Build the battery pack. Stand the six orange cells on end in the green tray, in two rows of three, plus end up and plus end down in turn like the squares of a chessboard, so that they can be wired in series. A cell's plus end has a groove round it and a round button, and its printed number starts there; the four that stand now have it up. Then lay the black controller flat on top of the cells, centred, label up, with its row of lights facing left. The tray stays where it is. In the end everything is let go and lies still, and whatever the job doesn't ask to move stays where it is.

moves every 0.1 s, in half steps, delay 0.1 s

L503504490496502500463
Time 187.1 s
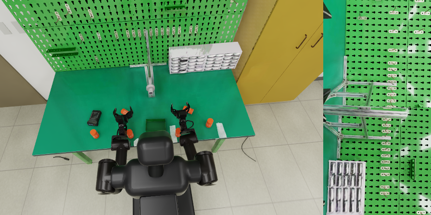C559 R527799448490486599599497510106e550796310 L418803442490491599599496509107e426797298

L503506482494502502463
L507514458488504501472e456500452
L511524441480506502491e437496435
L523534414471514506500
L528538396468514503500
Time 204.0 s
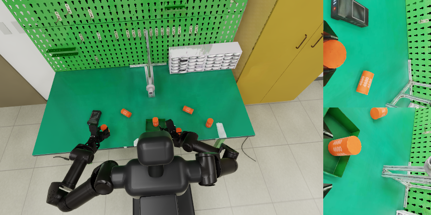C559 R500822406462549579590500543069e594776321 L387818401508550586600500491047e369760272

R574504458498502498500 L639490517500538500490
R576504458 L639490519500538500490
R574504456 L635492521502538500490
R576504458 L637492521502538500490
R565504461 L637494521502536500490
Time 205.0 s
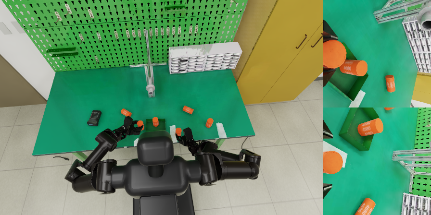C559 R528823391464550579591499542069e614755308 L456818407559551563573500432047e378774299

L567498513500516500490
L543498510500510500490
L515500507
L504498502
hold
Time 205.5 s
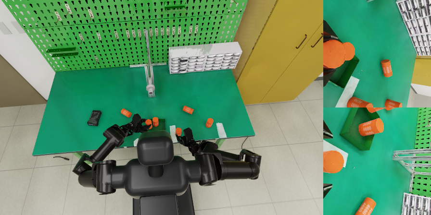C559 R528823391464550579591499542069e614755308 L469819409566550556565500424047e384777308

hold
R500504502 L499498508
R498506504 L499498516
R495516510 L499502532
R493524515 L498504546
R493528517 L498516548
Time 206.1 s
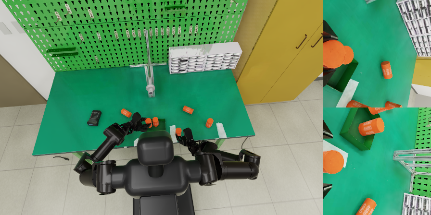C559 R528825392464550579591499542069e613756308 L468819413566551556565500424047e386778311

R493526517 L499526542
R493528517 L500544524
R493528517 L499550512
R493524515 L500548506
R493520513 L500542506
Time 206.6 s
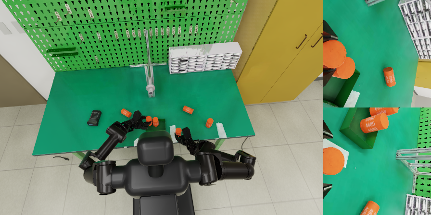C559 R526831396464550579591499542069e610762309 L468828421565550556565501424047e391780315

R495514510 L500528506
R496512506 L500518504
R498506504 L502506504
hold
hold
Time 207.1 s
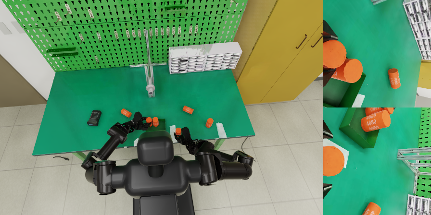C559 R525834398464550579591499542069e608765309 L468833422565551556565500424047e393781316

hold
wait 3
R500500500500500500460 L500500500500500500520
R500500500500500500460 L500500500500500500520
R500500500500500500471 L495490494500500500516
R500500498500500500485 L487482489500500500505
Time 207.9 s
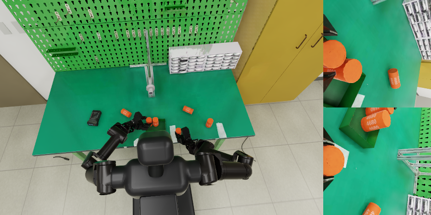C559 R525834398464550579591499542046e608765310 L468833422566550556565500424063e392781315

R500494500500500500484 L465462483498494500500
R500488500500500500484 L450448478496490500500
R500470500 L430460502487468493500
R502454504 L414482527475446488500
R493438507502498500490 L413498537471438484500
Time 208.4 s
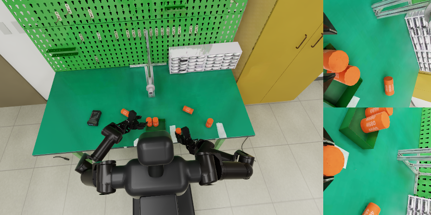C559 R525831397464551578591500542046e609763310 L457825420558553562577491436066e388779311

R485430511502496500490 L420498542471438484500
R464436519504488500490 L420504542469436483500
R450448524504480500490 L420500544471436482500
R440462527502478502490 L420500546471436482500
R435470531504478502490 L420502546471436482500
